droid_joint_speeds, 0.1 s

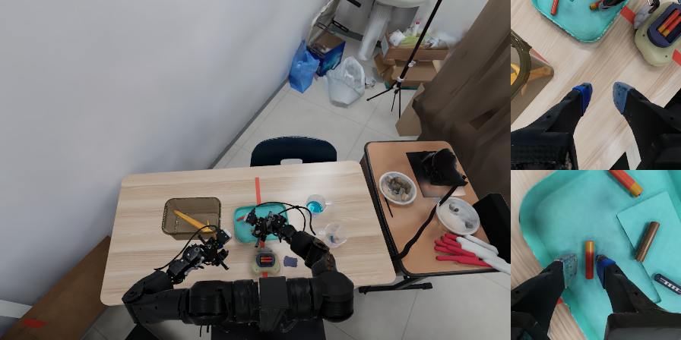R joints 43 3 -67 36 30 27 -29, 338 27 18, 19 43 -88, 91 -42 -1, 20. L joints -11 -70 48 112 -50 -9 34, 232 151 128, 34 -41 -85, -76 -65 0, 24. Camera -109 45 1244, 53 -2 -85, -4 -100 0

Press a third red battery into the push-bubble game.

[-0.05, 0.02, -0.03, -0.01, -0.08, -0.08, 0.16, 0.78, 0.00, 0.00, 0.00, 0.00, 0.00, 0.00, 0.00, 0.74]
